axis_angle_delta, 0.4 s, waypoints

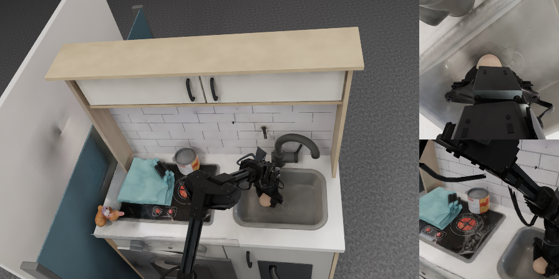R 331 -155 25, 0 -1 -100, -58 -82 1, 31. Camera -189 -227 984, 59 22 -78, 13 -98 -17

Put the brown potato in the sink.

position: 0.0 -0.1 -0.5; rotation: 0.43 0.90 0.05 0.2; gripper: 4.9
